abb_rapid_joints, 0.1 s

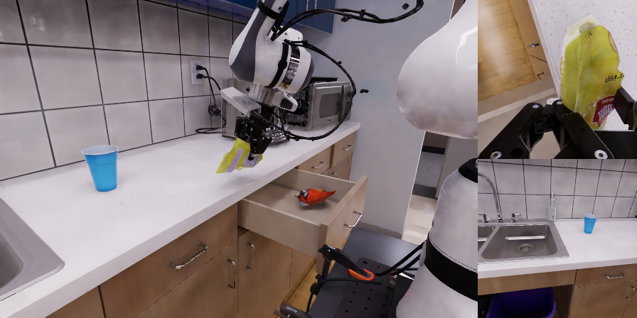R joints -59 8 34 -141 22 163 62, 499 -218 281, 32 6 -94, 90 -34 29, 50. Camera 87 394 508, 55 -78 -31, -82 -58 0
MoveAbsJ [-58.9,8.3,33.9,-141.4,21.5,163.0,61.9], vmax, fine, tool0;
g_MoveTo 50.3;

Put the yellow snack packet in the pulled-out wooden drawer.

MoveAbsJ [-63.9,5.7,28.8,-142.1,21.3,159.0,56.3], vmax, fine, tool0;
g_MoveTo 49.7;
